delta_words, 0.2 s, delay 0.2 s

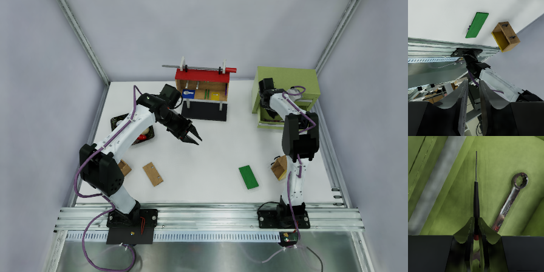R 349 879 657, 63 70 34, 37 11 -92, 8. L -37 732 423, 58 82 -2, 62 -42 67, 17. Camera 951, -1 86 51, 100 1 0

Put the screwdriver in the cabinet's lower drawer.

R right 1 down 17 near 4 tipnear 1 close 8 L right 0 tipaway 0 close 1
